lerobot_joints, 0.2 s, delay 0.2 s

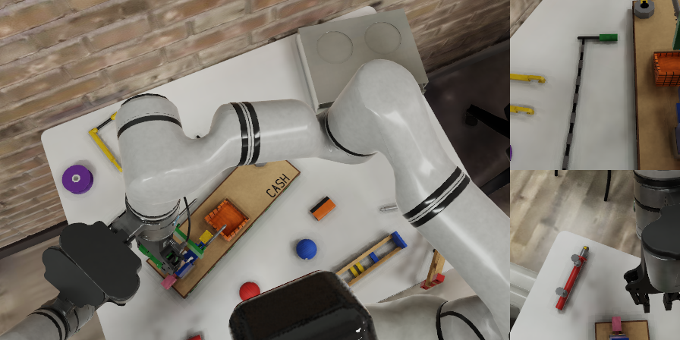R joints 106 101 -115 -60 -87 -94 146, 243 131 273, -11 23 -97, 91 41 -1, 43. L joints 2 -95 83 126 118 94 -139, 264 209 138, 31 -39 -87, -88 -47 -11, 25. Camera 116 27 990, 25 -11 -96, -39 -92 0
{"right_j1.pos": 105.7, "right_j2.pos": 101.4, "right_j3.pos": -114.9, "right_j4.pos": -60.3, "right_j5.pos": -87.4, "right_j6.pos": -94.0, "right_j7.pos": 146.1, "right_grip.pos": 70, "left_j1.pos": 2.5, "left_j2.pos": -95.3, "left_j3.pos": 82.9, "left_j4.pos": 126.1, "left_j5.pos": 117.5, "left_j6.pos": 93.7, "left_j7.pos": -138.7, "left_grip.pos": 40}

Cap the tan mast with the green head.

{"right_j1.pos": 104.3, "right_j2.pos": 101.8, "right_j3.pos": -115.5, "right_j4.pos": -61.4, "right_j5.pos": -88.0, "right_j6.pos": -93.0, "right_j7.pos": 147.5, "right_grip.pos": 0, "left_j1.pos": 2.5, "left_j2.pos": -95.3, "left_j3.pos": 82.9, "left_j4.pos": 126.1, "left_j5.pos": 117.5, "left_j6.pos": 93.7, "left_j7.pos": -138.7, "left_grip.pos": 40}
